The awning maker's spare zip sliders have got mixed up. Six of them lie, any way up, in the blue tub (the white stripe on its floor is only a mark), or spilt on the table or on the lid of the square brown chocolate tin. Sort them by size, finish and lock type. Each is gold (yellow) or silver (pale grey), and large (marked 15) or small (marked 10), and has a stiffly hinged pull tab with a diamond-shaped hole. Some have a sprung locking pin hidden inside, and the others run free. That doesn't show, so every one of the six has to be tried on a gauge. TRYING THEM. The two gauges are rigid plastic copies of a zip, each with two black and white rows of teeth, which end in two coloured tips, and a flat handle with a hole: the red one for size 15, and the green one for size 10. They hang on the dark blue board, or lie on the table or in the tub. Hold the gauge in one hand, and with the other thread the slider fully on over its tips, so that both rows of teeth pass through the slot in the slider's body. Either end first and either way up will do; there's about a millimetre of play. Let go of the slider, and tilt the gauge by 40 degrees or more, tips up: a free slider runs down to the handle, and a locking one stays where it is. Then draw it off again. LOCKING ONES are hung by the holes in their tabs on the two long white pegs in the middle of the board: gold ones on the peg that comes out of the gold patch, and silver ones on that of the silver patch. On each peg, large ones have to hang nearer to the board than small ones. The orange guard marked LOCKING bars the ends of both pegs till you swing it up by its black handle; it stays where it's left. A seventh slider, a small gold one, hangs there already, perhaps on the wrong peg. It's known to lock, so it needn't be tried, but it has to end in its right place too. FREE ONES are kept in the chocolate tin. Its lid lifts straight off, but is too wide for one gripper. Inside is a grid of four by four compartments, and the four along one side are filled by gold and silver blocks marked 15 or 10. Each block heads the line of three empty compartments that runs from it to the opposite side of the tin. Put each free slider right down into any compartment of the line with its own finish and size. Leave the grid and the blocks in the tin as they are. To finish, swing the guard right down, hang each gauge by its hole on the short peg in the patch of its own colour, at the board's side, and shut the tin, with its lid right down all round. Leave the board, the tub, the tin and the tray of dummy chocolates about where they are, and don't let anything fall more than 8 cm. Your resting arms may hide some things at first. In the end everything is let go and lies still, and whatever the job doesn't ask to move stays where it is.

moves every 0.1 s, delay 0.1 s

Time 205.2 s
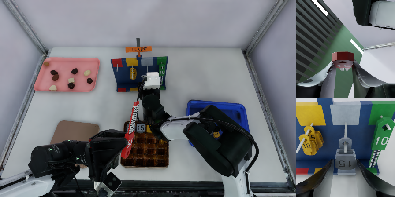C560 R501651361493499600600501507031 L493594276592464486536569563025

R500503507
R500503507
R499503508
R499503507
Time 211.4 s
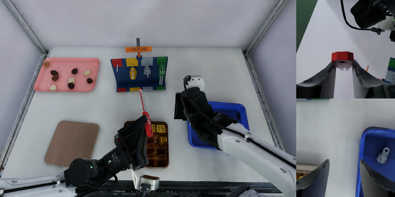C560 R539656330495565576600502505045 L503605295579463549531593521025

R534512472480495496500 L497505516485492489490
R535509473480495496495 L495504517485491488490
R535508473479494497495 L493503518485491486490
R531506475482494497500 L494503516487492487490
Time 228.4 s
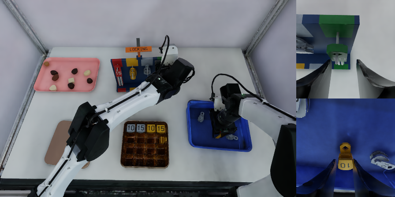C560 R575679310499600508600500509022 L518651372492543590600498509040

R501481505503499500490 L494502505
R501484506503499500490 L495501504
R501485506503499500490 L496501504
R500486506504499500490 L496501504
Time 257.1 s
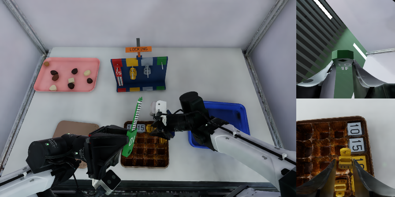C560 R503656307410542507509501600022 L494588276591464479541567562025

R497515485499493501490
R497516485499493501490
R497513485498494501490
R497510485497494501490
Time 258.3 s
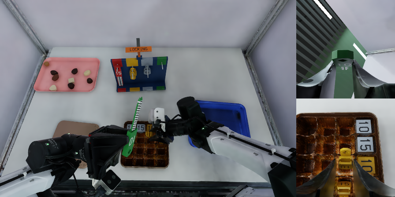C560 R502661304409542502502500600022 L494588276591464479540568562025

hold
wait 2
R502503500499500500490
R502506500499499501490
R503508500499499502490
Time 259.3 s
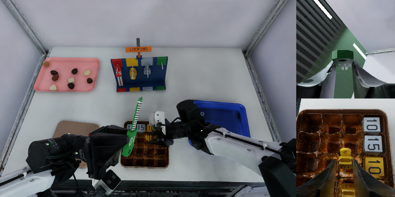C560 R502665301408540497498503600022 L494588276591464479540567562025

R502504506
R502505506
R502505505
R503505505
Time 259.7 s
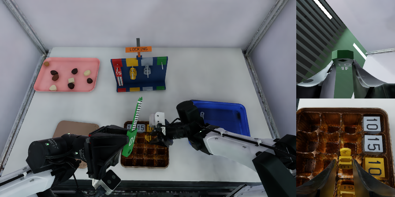C560 R502667302408539497498502600022 L494588276591464479540567562025

R503504505
R503502505
R503501505
R503500505500501500514
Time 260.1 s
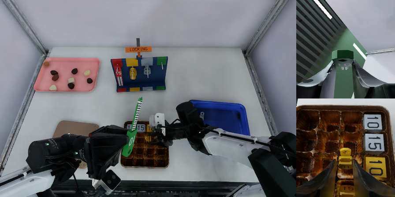C560 R502668302408539497498502600022 L494588276591464479540567562025

R503499505500501500511
R503499505500501500509
R503499505
R502499505
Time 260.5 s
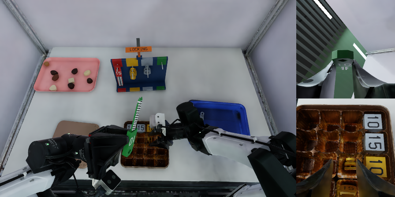C560 R502668302408538497498502600033 L494588276591464479540567562025

R501499503
hold
hold
hold
hold
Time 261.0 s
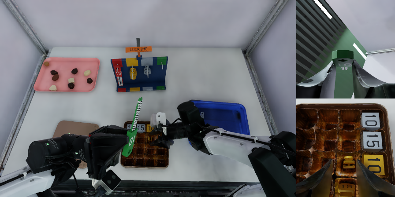C560 R503668302408539498499502600033 L494588276591464479540567562025

R499499502
R499499502
hold
hold
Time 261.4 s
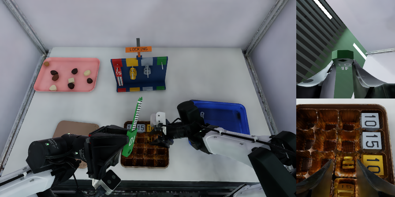C560 R503668303408539498499502600033 L494588276591464479540567562025

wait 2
R500490500
R500480500
R502475499497505499500
R504471498496510499500
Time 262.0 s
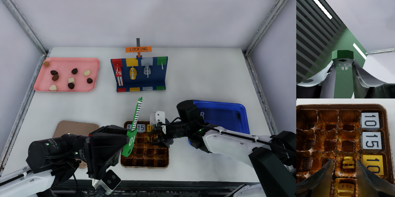C560 R503667303408540497499503600033 L494588276591464479540567562025

R509476497493517498500
R512486498490523497500
R517497498486527496500
R520506497483528495500
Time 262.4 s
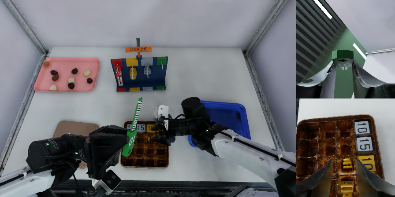C560 R504658303408539507510506599033 L494588276591464479540567562025

R521507500483529496500
R521505503484529496500
R524506503483530497500
R526506502483530497500
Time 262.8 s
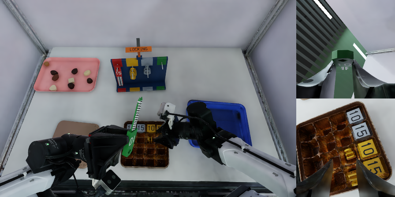C560 R509658303413544522532519593033 L494588276591464479540567562025

R528507502482530498500
R530508503482530498500
R531509504482530498500
R531510503481529498500
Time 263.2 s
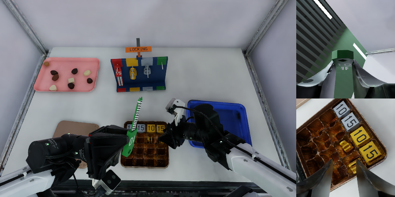C560 R515657304420548535553531579033 L494588276591464479540567562025

R532511503481529498500
R532511503480529499500
R532509504481529499500
R532507505482528499500
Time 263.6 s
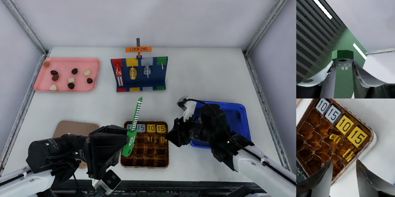C560 R522659306429556543569542559033 L494588276591464479540567562025

R532504507483528499500
R531501509484528499500
R530498511485528500500
R530498512485528500500
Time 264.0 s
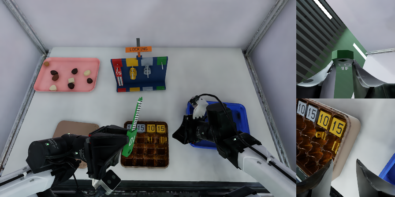C560 R531661307441566547581550532033 L494588276591464479540567562025

R532499511485528499500
R532501510485528498500
R533503510485528498500
R533506508484528497500
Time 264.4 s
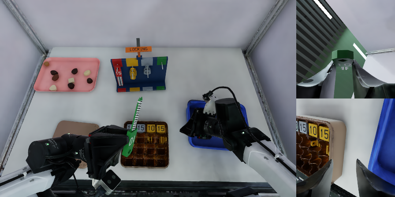C560 R539660310452572550585553506033 L494588276591464479540567562025

R534507508485528497500
R534506508485528497500
R535506507486529497500
R535506506487530496500
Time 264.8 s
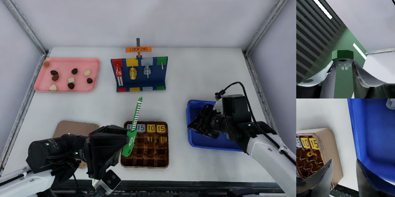C560 R547661312464579549583551478033 L494588276591464479540567562025

R535506505488530496500
R535506504488530496500
R536506504488531496500
R537506503489531496500
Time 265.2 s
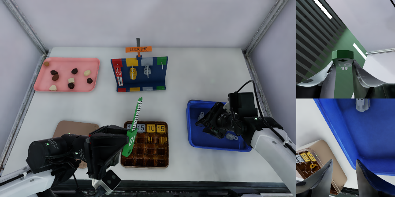C560 R556662314476585546575547453033 L494588276591464479540567562025

R536507501489531495500
R536507500490531495500
R535507499490531495500
R535507498490531495500
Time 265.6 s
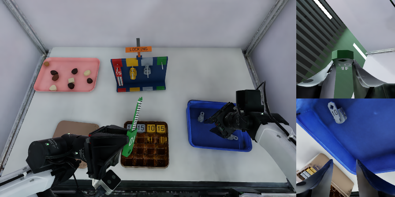C560 R564663315488590542560540431033 L494588276591464479540567562025

R535507497490532495500
R535507496490532495500
R534507494490532495500
R533507493490532495500
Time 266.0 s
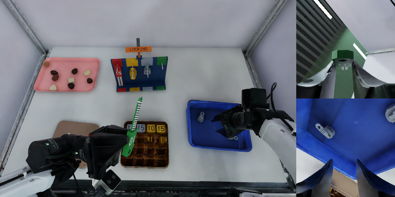C560 R572665315499594535540533415033 L494588276591464479540567562025

R532508491489532495500
R531508490489532495500
R531508488488532495500
R530508486488531495500
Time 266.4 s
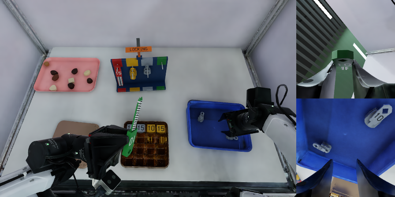C560 R579666314506596526516524404033 L494588276591464479540567562025

R528507484487531494500
R526507482487529494500
R521506483489523494500
R519506483489522494500
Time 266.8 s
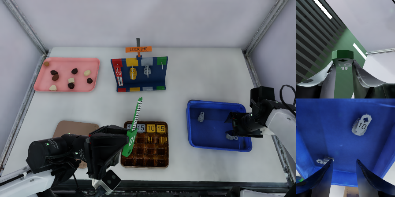C560 R584668313511598515492515402033 L494588276591464479540567562025

R518506484489520494500
R518506485489520494500
R516505487491516494500
R514506486490516493500
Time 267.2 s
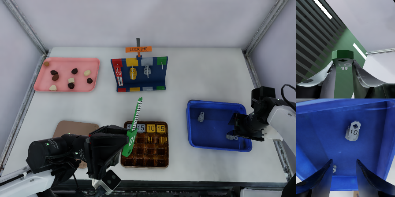C560 R587669311512599506476509403033 L494588276591464479540567562025

R513507487490516493500
R514509487489518493500
R512508487490515493500
R511505487492511493500
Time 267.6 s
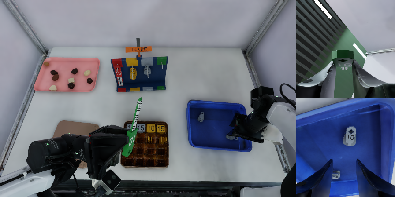C560 R588671311513599499465503407033 L494588276591464479540567562025

R510501488494508493500
R510500489495505493500
R510500489495504493500
R509500489495503493500
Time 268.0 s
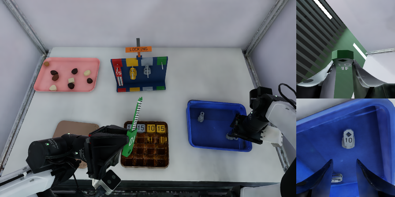C560 R589672310513599496459501409033 L494588276591464479540567562025

R508500490495502494500
R506500492496501495500
R504500495498501497500
R502500498
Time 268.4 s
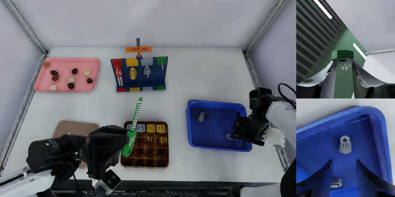C560 R591672308518598491457500410033 L494588276591464479540567562025

hold
hold
hold
hold
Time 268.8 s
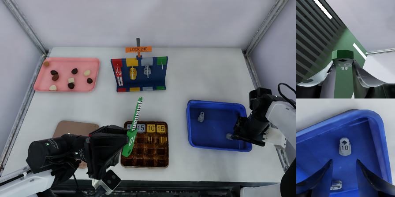C560 R591672307519598490457500410033 L494588276591464479540567562025

R497507502500498501506
R496513503500497500506
R496514503500498500505
R497518503
R496521501
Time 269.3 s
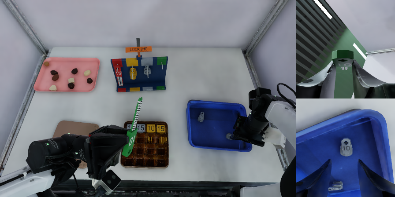C560 R591673308519598491457500410038 L494588276591464479540567562025

R497521500
R497518500
R497516501
R498515501
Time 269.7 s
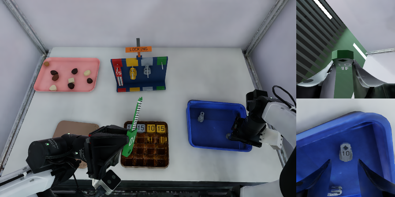C560 R591677308519598491457500410038 L494588276591464479540567562025

R497517499
R497518499
R497516498
R497513499
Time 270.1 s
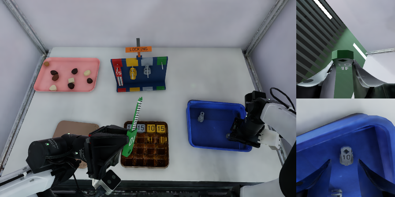C560 R591679308519598491457500410038 L494588276591464479540567562025

R497510499
R497509499
R497508499
R497508498
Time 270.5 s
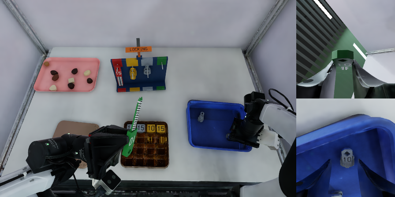C560 R591681308519598491457500410038 L494588276591464479540567562025

R499504499
hold
hold
hold
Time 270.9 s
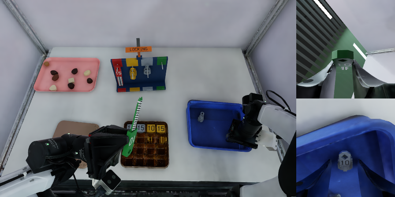C560 R590682308519598491458500409038 L494588276591464479540567562025

hold
hold
R500500500500499500462
R500500500500499500462
R500500500500499500474
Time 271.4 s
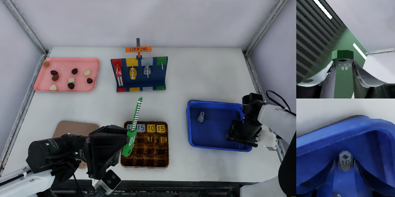C560 R590682308519598491458500409024 L494588276591464479540567562025

R500500500500499500479
R500500500500499500479
R500500500500499500479
R500490500
R500480499
R498470500503496500490
R497461502507493500490
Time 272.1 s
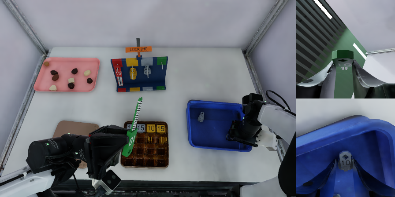C560 R590682307519598490458499409022 L494588276591464479540567562025

R492453505514488499490
R486451505517483499490
R477451503519480499490
R471455498518478500490
